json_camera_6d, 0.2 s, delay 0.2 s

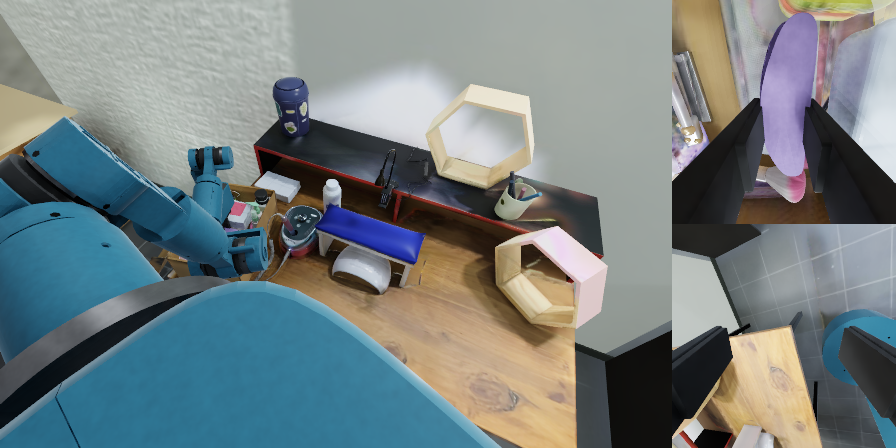R 557 456 448, 17 47 87, -64 73 -27, 72. L -366 21 1054, -1 63 77, 23 -75 62, 22. Base. Head 43 50. Camera 886, 1 -64 -77
{"right": {"position": [0.557, 0.456, 0.448], "rotation": [0.754, 0.508, -0.416, -0.635, 0.725, -0.266], "gripper": 0.072}, "left": {"position": [-0.366, 0.021, 1.054], "rotation": [-0.973, -0.183, 0.137, 0.229, -0.753, 0.617], "gripper": 0.022}, "base": [0.000, 0.000, 0.000], "head": [0.748, 0.878]}

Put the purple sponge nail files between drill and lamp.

{"right": {"position": [0.557, 0.456, 0.448], "rotation": [0.754, 0.508, -0.416, -0.635, 0.725, -0.267], "gripper": 0.072}, "left": {"position": [-0.366, 0.009, 1.025], "rotation": [-0.973, -0.183, 0.141, 0.231, -0.742, 0.630], "gripper": 0.011}, "base": [0.000, 0.000, 0.000], "head": [0.747, 0.878]}
